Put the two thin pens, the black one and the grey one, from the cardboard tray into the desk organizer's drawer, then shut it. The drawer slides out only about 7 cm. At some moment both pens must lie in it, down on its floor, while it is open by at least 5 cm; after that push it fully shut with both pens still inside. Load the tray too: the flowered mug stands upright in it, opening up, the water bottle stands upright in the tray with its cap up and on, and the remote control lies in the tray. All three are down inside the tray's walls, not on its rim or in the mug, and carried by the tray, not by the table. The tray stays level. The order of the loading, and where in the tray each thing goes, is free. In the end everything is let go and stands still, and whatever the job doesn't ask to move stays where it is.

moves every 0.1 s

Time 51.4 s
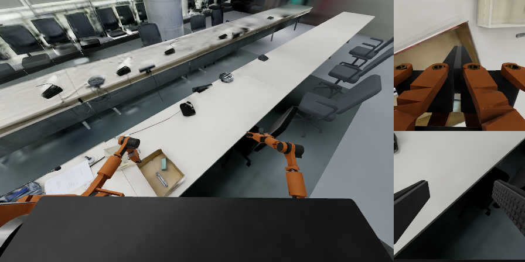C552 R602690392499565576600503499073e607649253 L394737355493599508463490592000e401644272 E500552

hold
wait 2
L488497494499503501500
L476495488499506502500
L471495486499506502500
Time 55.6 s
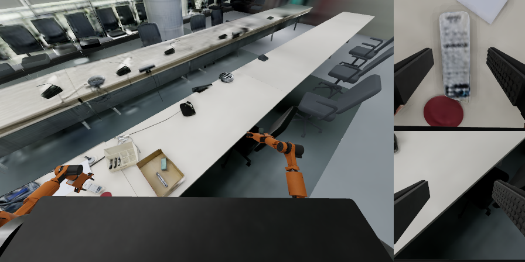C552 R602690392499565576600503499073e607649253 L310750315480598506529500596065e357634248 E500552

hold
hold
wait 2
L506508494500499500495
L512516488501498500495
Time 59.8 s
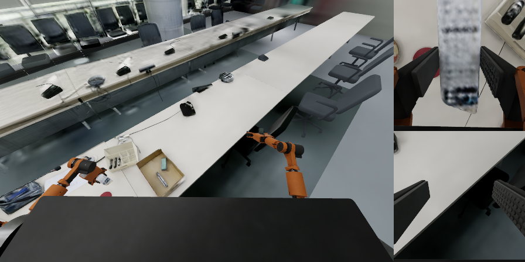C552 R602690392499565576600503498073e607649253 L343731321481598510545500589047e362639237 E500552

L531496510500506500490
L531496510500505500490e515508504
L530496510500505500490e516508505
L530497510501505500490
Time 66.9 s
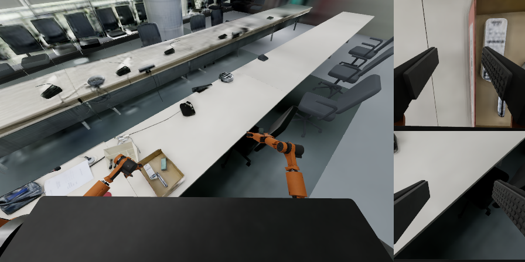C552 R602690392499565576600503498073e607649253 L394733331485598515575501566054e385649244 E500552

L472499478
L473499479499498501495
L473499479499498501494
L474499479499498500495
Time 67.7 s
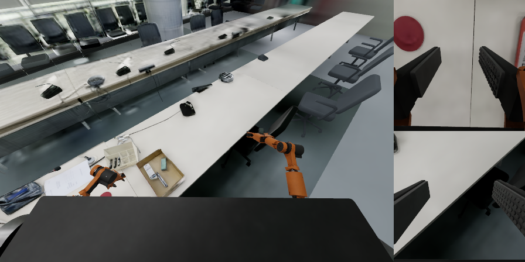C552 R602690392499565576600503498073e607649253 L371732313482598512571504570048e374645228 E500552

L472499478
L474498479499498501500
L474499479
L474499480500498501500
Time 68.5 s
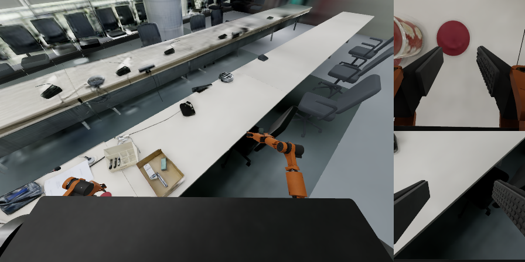C552 R602690392499565576600503498073e607649253 L348731295480598508567507574043e363637213 E500552

L473499479e495492483
L474499479499498501500e496492484
L474499479499497501500
L473499479
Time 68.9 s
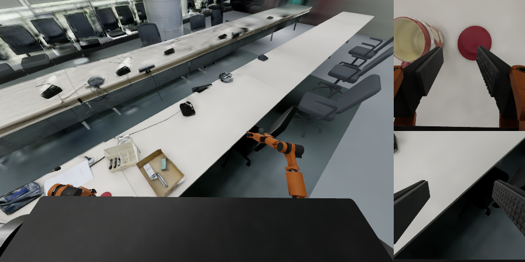C552 R602690392499565576600503498073e607649253 L337730287479597508565508576043e360633206 E500552

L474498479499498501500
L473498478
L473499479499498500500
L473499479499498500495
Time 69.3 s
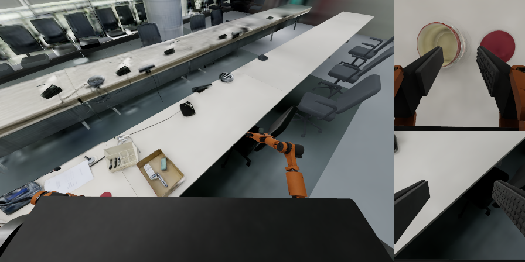C552 R602690392499565576600503498073e607649253 L325730279478597506563510577042e357628201 E500552

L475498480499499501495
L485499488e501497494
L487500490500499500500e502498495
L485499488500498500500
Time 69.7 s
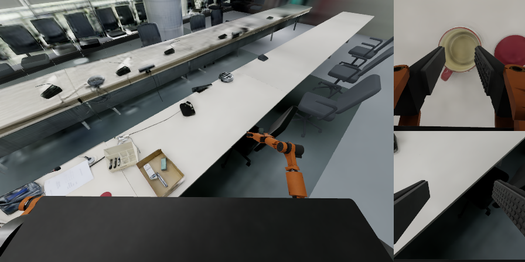C552 R602690392499565576600503498073e607649253 L318730273477597505561511578038e356626198 E500552

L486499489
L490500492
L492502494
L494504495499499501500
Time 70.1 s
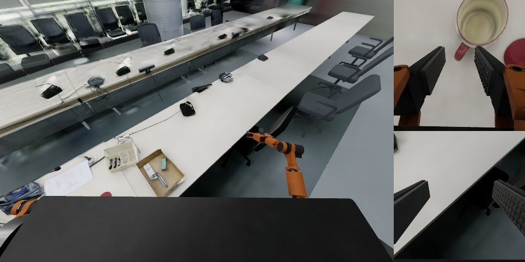C552 R602690392499565576600503498073e607649253 L313730269477597504561511579038e355624196 E500552

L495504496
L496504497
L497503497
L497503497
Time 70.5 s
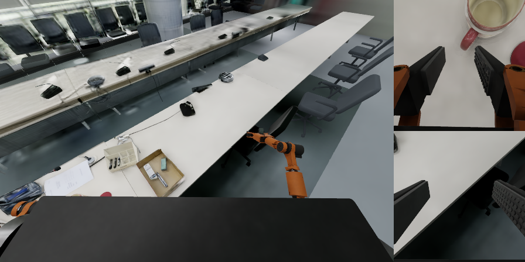C552 R602690392499565576600503498073e607649253 L311732268476597503560512579038e355624197 E500552

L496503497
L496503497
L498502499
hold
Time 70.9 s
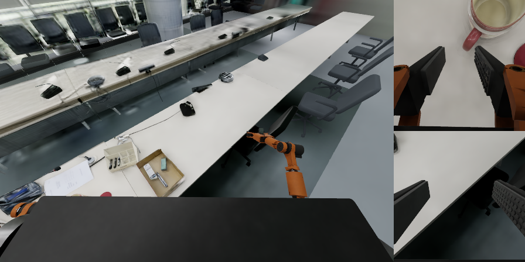C552 R602690392499565576600503498073e607649253 L310733267476597503560512579038e354624197 E500552

hold
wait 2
L492499508500503500500
L485499516500507500500
L482499521500509500500
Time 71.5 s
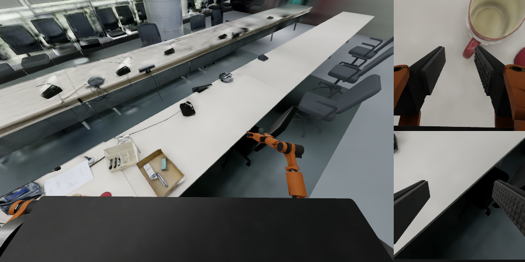C552 R602690392499565576600503499073e607649253 L306733271476597504565513575038e351622200 E500552

L481499522500509500500
L488499513501505500500
L490499511501504500500
L489500513500505500500
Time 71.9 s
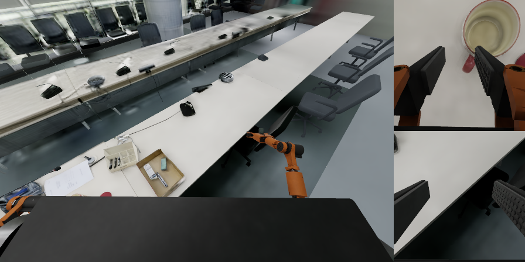C552 R602690392499565576600503499073e607649253 L301733277477597507572512568038e346620205 E500552

L489500513500505500500
L494499508500503500500
L495499506500502500500
L494500507500503500500
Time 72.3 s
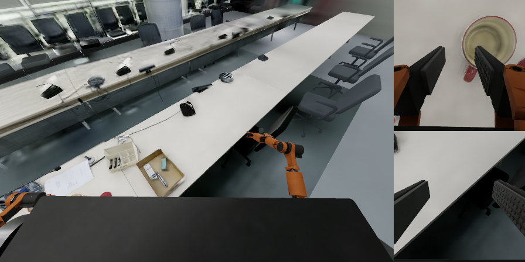C552 R602690392499565576600503499073e607649253 L298733280477597508576512564038e343619209 E500552

L494499507
L495499505500502500500
L496500505
L496500504500502500500
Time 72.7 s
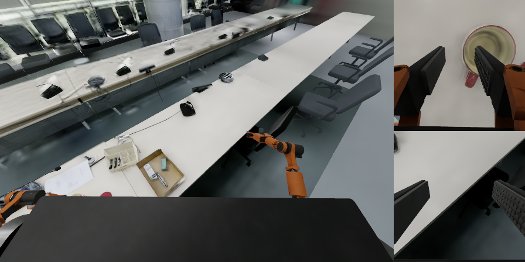C552 R602690392499565576600503499073e607649253 L296733283478597509577512562038e342618211 E500552

L496499505
L497499504500502500500
L498500503
hold
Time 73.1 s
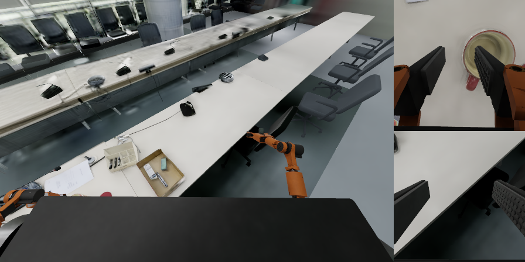C552 R602690392499565576600503499073e607649253 L295733284478597509579512560038e341618213 E500552

hold
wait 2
L502509498500500500495
L504518496500500500495
L504521497
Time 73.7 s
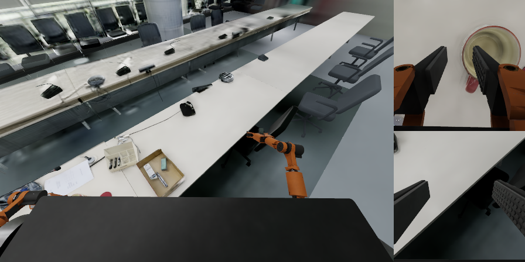C552 R602690392499565576600503499073e607649253 L295737283478597509579512560033e342619214 E500552

L501519500
L500515501
L500510501
L500505501500500500468
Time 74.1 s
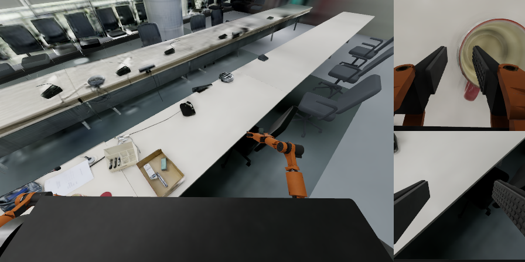C552 R602690392499565576600503499073e607649253 L295743283478597509579512560026e344622216 E500552

L500501501500500500468
L500500500500500500480
hold
hold
L500500500500500500496
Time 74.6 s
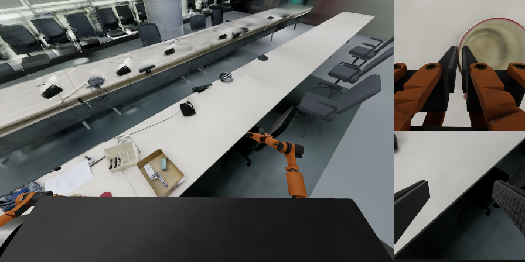C552 R602690392499565576600503499073e607649253 L295743283478597509579512560006e344622216 E500552

L500487500
L500475500
L499465500
L499460499
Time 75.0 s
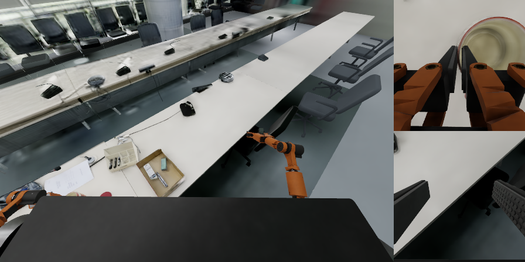C552 R602690392499565576600503498073e607649253 L296732284478597510579512560005e341617212 E500552

L499458500
L500460499
L499476499
L499494499e502500497
